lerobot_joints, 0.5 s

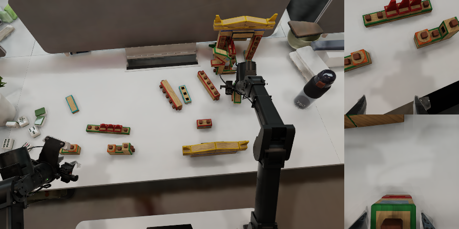R joints -3 138 120 -41 2 5, 588 -347 45, 49 -7 -87, -14 -99 0, 49. L joints 15 59 60 -60 18 34, 256 316 189, 53 -19 -83, -39 -92 -3, 43. Camera 39 -28 903, 46 -1 -89, -7 -100 -2
{"right_j1.pos": -3.4, "right_j2.pos": 138.1, "right_j3.pos": 120.0, "right_j4.pos": -41.3, "right_j5.pos": 1.8, "right_j6.pos": 4.6, "right_grip.pos": 56, "left_j1.pos": 15.4, "left_j2.pos": 59.3, "left_j3.pos": 60.0, "left_j4.pos": -59.8, "left_j5.pos": 18.4, "left_j6.pos": 33.8, "left_grip.pos": 49}

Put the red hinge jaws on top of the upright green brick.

{"right_j1.pos": -3.4, "right_j2.pos": 138.1, "right_j3.pos": 120.0, "right_j4.pos": -41.2, "right_j5.pos": 1.8, "right_j6.pos": 4.6, "right_grip.pos": 23, "left_j1.pos": 15.4, "left_j2.pos": 59.3, "left_j3.pos": 60.0, "left_j4.pos": -59.8, "left_j5.pos": 18.4, "left_j6.pos": 33.8, "left_grip.pos": 51}
